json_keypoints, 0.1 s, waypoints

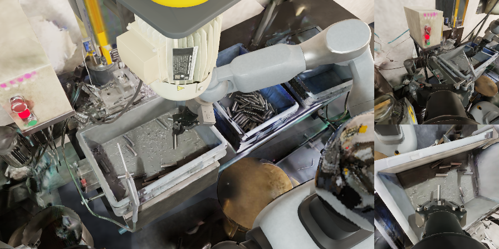R 485 121 67, 16 35 -92, 23 90 38, 10. L 298 593 280, 70 -38 -60, -48 -88 0, 102. Camera -47 334 1031, 48 -24 -84, -44 -90 0
{"right": {"points": [465.1, 79.2, 178.1, 481.2, 107.5, 61.7, 488.1, 134.5, 73.1]}, "left": {"points": [214.0, 639.5, 351.9, 269.3, 539.9, 280.2, 327.5, 647.0, 279.8]}}

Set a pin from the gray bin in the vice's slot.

{"right": {"points": [465.0, 88.3, 195.7, 520.0, 126.1, 95.4, 519.4, 144.1, 103.9]}}
